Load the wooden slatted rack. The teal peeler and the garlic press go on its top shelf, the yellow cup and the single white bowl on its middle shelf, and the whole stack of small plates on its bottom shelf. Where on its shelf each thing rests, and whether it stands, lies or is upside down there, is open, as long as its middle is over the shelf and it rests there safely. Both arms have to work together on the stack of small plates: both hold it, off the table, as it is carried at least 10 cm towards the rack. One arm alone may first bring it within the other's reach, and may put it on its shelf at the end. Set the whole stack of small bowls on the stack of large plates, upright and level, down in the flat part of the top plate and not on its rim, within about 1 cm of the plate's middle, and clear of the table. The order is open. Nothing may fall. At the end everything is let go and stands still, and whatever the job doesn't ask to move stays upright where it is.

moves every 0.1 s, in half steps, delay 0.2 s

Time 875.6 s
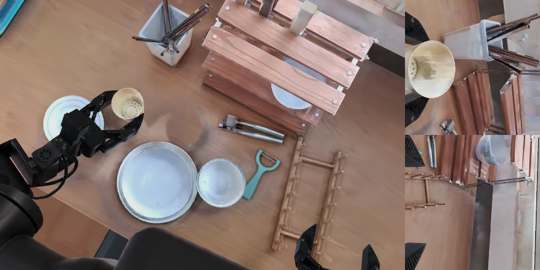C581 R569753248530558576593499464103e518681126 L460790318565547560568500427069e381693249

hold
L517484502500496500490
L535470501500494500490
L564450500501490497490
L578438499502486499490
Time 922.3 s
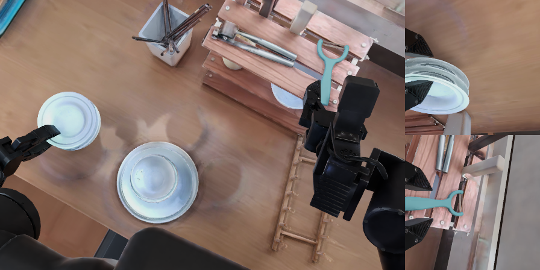C581 R558722310517571569597500477042e582697198 L412795300551572547552430549035e386690213

L504492507
L504492507
L504492507
L503492505
L502494503
hold
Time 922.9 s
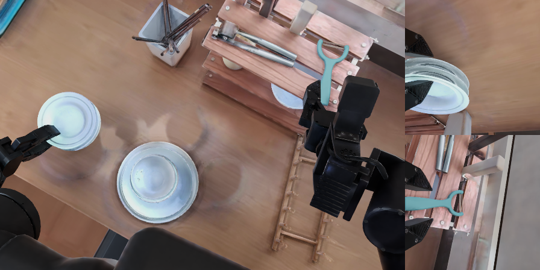C581 R558722310517571569597500477042e582697198 L413795300552571547552430549035e386689213

hold
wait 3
R490508487500504507522 L511482496
R481516474499506514522 L524464493500502500490
R475526464497508518516 L532448488500504500490
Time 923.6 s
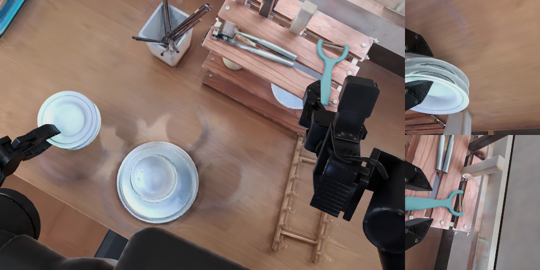C581 R557722310516571569597500477044e581698197 L413794301552571547552430549035e386689212

R472530459496510521506 L533442486500504500490
R472530459498510520500 L532442484500504500490e487460469
R471532457497510523500 L539450480500504500490e487460473
R467534454495510524500 L548456475498506501490
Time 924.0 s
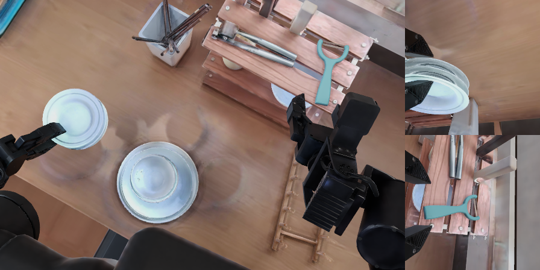C581 R552727303510573567595513471063e578701190 L419783300553571547553429547035e386685207

R469530458496510521500 L548464475498506501490
R469530458496510521500 L554478478
R470530455497510523500 L564490475500504500490e499484487
R470530455496510521500 L570494474e492482493
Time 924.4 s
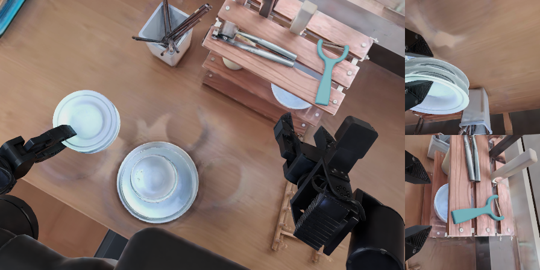C581 R546732295503576565590526465063e574703180 L428774297554571545555430545035e385679202

R471532457496510521500 L571498471497506499490
R469530458497510523500 L573502470497506499490
R470532455496512521500 L575500473499506498490
R470534455496512521500 L575498478e498500501
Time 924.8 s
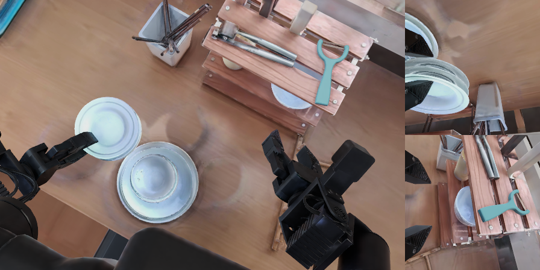C581 R539737287495577564582540459063e569704169 L441773292555571543556430544035e385677200

R468534456495510524500 L576498480502504499490e492498507
R469536458494510522500 L579500469500508500490
R471538461496510521500 L579502469497506499490
R470540464497510523500 L578498479499504498490e506514506
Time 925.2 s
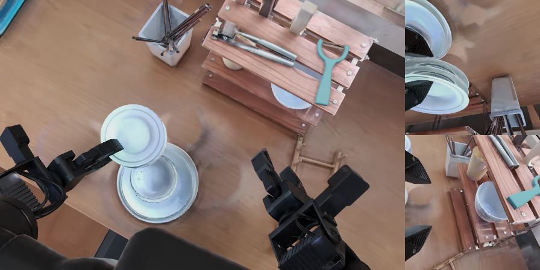C581 R533743279488577562572551452063e563703158 L455773288557571542558430542035e387679199

R472544463494512522500 L579496480e499514514
R473546465494512522500e459492461 L579498473502508499490
R469546467496512521500 L581500472501508497490
R474548467496512521500 L578498479499504498490
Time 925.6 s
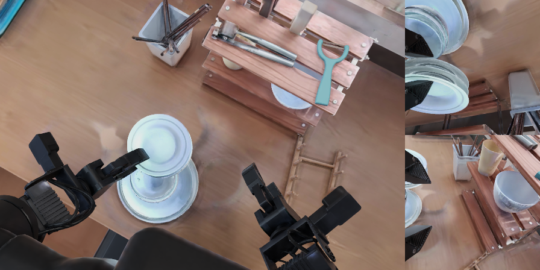C581 R526751272480576562559560446063e557701149 L469773283557572540559430541035e388681200

R472544468496510521500 L573502483499504498490e512528516
R479540471495508519500 L565502486e502526527
R483532478495508515500 L553506484
R488526484497506511500 L544508484500504500490
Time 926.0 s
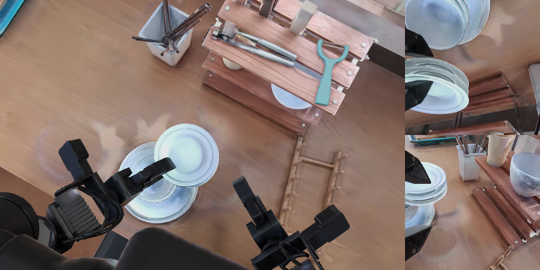C581 R521759267473573563546567442063e551699143 L483774279559571538559430539035e392686200

R489518488498504508500 L533506490e501516518
R493518488497504506500 L527504494502502499490e495514524
R493514492499504505500 L525504491
R493512492499504505500 L521504493
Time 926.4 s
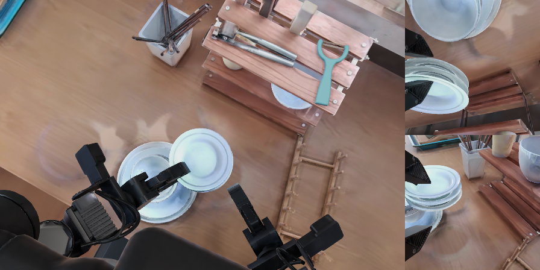C581 R518763264469572562540569439063e549698141 L489775277560571537560430539035e393689203

R494510494499504505500 L517504497
R494510494 L516504496e497510518
R497510495499502503500 L518504495501502502490e494510522
R497510495500502504500 L518504492
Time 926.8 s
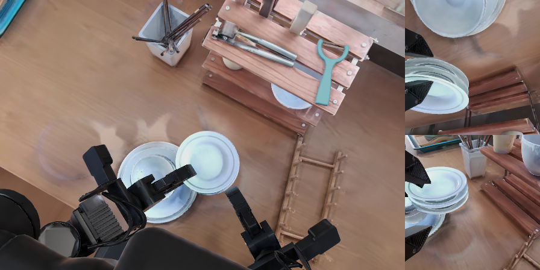C581 R517765262468571562536570438063e548697140 L493776276560571537560429537035e393691205

R498508497 L513502495
R501506497 L506500499
L504500500e497502506
L504500500e497502506
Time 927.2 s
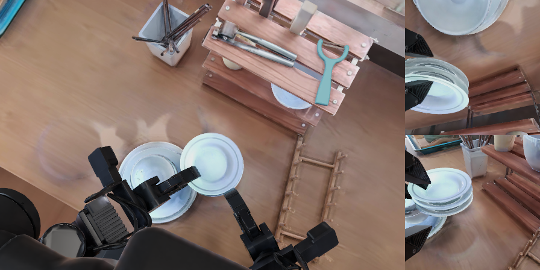C581 R516766261467570563534571438063e547697139 L495777275560571536561430537035e393692208

L505500497
L502500496
hold
hold
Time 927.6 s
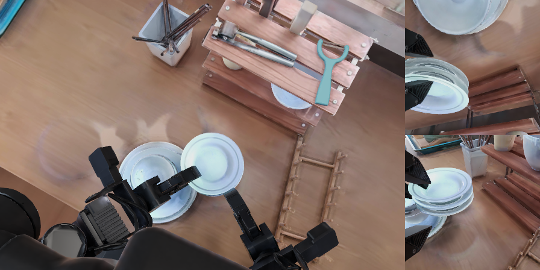C581 R516766261467571563534571438063e547697139 L495777275560571536561430537035e392693208

hold
hold
hold
hold
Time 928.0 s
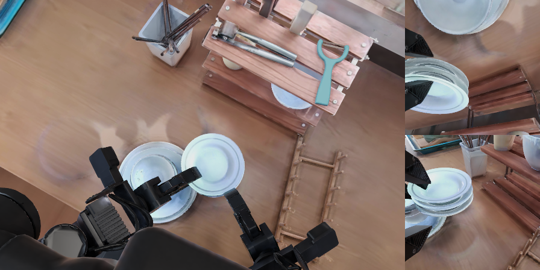C581 R516766261467571563533571438063e547697140 L496777275560571536561430537035e392693208

R494510510
R489520518
R485524527
R486524529
R487522526
R492514518
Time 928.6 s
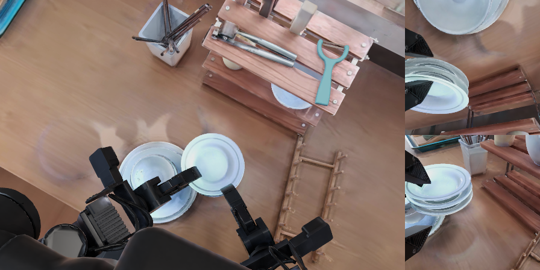C581 R514770264467571562533570437063e546699142 L496777275560571536561430537035e392693208

R493510516
R492510514
R492508514
R494508513
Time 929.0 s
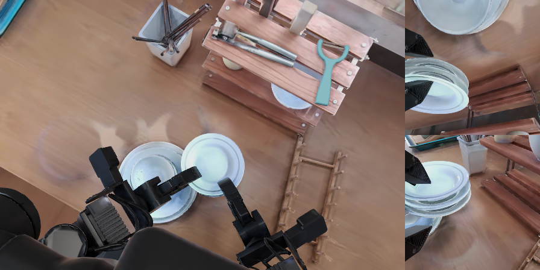C581 R513774268467571563533571437063e544702146 L496777275560571536561430537035e392693208

R494508513
R493508511
R494506510
R497502506500500500460
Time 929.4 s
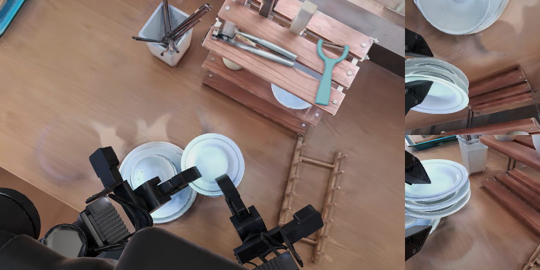C581 R512776270467571563533571437063e543704148 L496777275560571536561430537035e392693208

R498500504500500500460
R499500503500500500460
R498496504501500502462 L502500496
R498496504501500502462 L502500496
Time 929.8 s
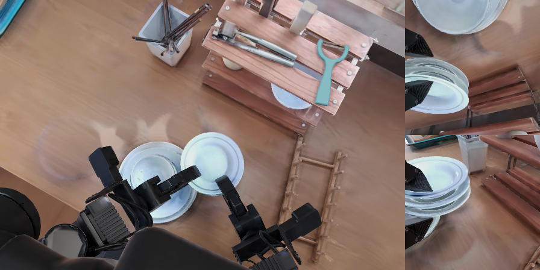C581 R511778270468571562533570437039e542705149 L495777275560571537561430537035e392693208

R498494504501500502462
R498496504
R498496504
R498496504
R498496504
R498496504
R498496504
R498496504
R498496504
R508502518 L511508512
R519510533 L523516528
R531516549 L533524546
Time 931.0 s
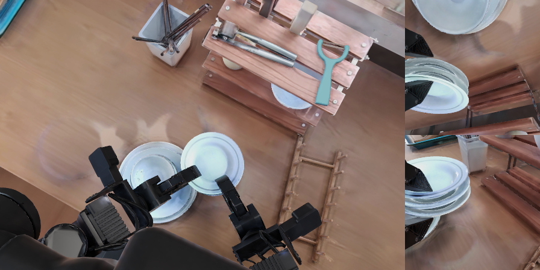C581 R511778270467571562533570437039e543705150 L495777276560571537561430537035e393694209

R536520558 L539528556
R533516553 L534522552e526540550
R532516556 L534522552e525536552
R534520559 L536526555
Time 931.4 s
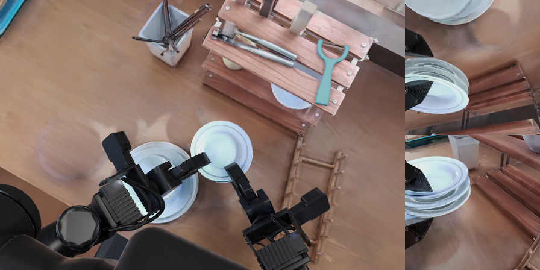C581 R517782279467571562533570436039e545709158 L501781284560571536561430537035e398700215

R533518557 L535524554
R534518559 L536524555
R535522561 L537528557
R530514552e529504555 L532522548e528522553
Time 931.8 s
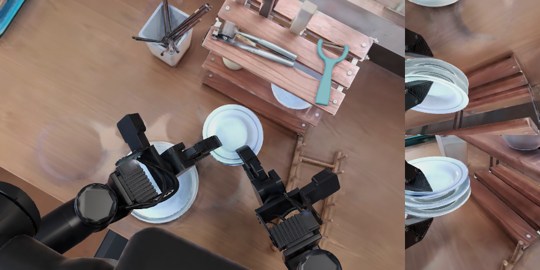C581 R524787289467571562532570437039e548712169 L508786294560571536561430536035e404707224

R525510543e529500546 L526518541e520516551
R521512541 L524518537
R519498526502498499525 L517514530
R517486509502498499525 L511510519
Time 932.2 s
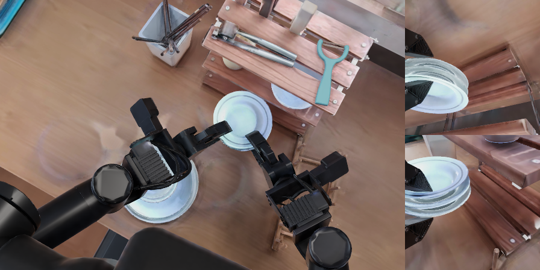C581 R530791298467571562532570437039e552713178 L514790303560571536561430537035e410711233

R520472482500500500522 L508512514498496501490
R530464464499500498510 L508510518500492500490e513506518
R523478439 L519510526500482500490e530510508
R510490425 L523514528500474500490
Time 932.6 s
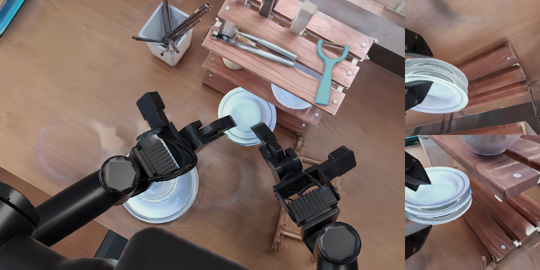C581 R533787299467570563532571438061e555712178 L516793306560571536561430537035e414713236

R501500446 L519506517499482498490
R499504445 L524506514501478497490
R498502436 L523514524502468499490e556510500
R497510439 L525510516499474498490e545508514
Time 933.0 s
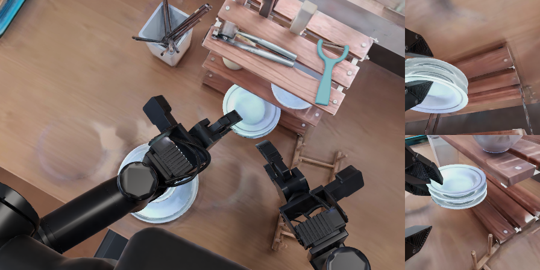C581 R534784288467570563533571438063e557709168 L520795310554571544555430545035e421714236

R497508446 L529506518500486500490
R500504452 L522508531503486501490
R500506452 L521508532502486499490
R499506459 L518504527502488499490e528502532
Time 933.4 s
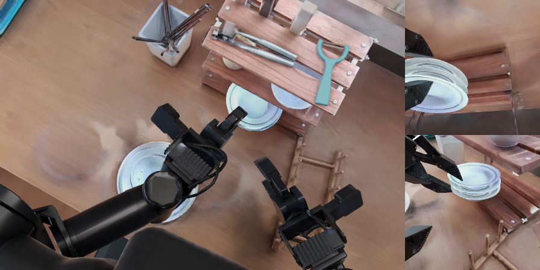C581 R533784278466570563533571438063e557706159 L524798313547572552547430554035e429716237

R502504471 L509502520500490500490e512502537
R503506477 L509502520
R503504482 L505506520
R503504482 L502508520
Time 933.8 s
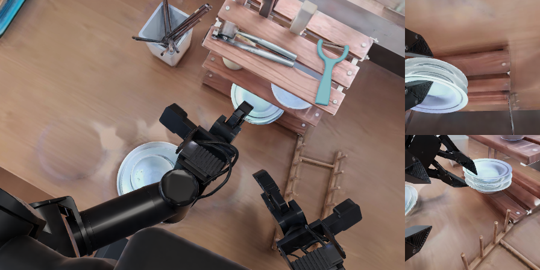C581 R533784272466571562533571438063e557704154 L527800316544571555543430557035e435716241

R503504482 L500508516e504500532
R503504482 L499508514e502498536
R502504483 L498510517502498503490
R503504485 L496512516
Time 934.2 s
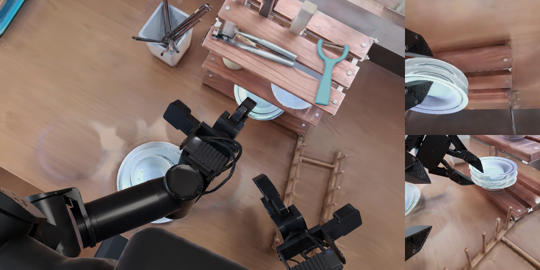C581 R532784270466570563533571438063e557703152 L529800319544571555542429557035e437716245

R503504489 L494510510
R505504493 L491508505e499498514
R504502495 L489506501e496500514
R505502497 L489506501
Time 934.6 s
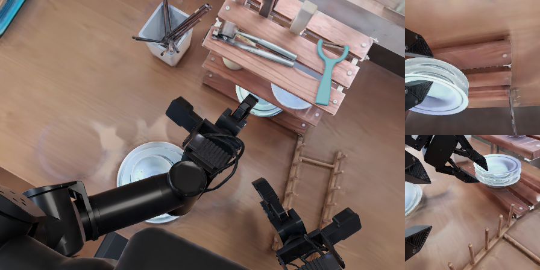C581 R532784268466571562533571437063e556702151 L530801321544570556542429556035e438716248

R503502498 L489508501
R503502498 L490508503
L490506503
L489506501
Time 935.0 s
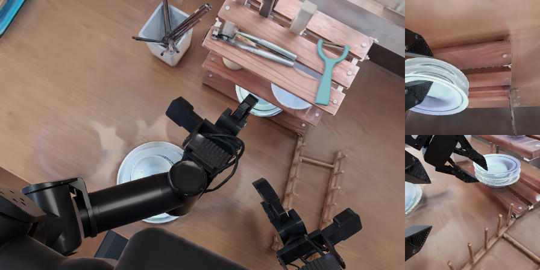C581 R532784268467571562533571437063e557702151 L530801321544570556542429556035e438716249

L491506501
L491506501499498503523
L491506501499498503523
L497502499500500500520
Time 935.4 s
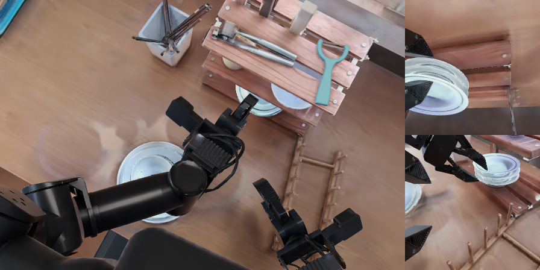C581 R533784268467571562533570437063e557702151 L530801321543571556542429556035e438716249

L504498500501502497509
L504498500
hold
hold
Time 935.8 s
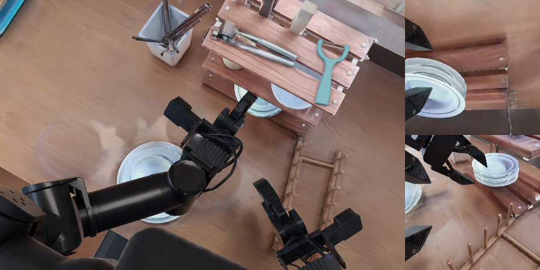C581 R533784268467571562533570437063e557702151 L529802321543571556543429557056e437716249

hold
L498490492
L492482486
L477464467
L466446453
L461434440e428494483
